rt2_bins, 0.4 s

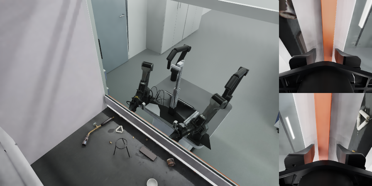R 305 -175 122, 93 37 -1, 0 -1 -100, 46. L 290 207 121, 95 -30 -2, 2 -2 100, 46. Camera 889 480 1155, -53 -50 -69, -69 73 0

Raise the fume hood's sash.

0 130 129 135 129 123 129 255 130 127 136 126 123 128 255
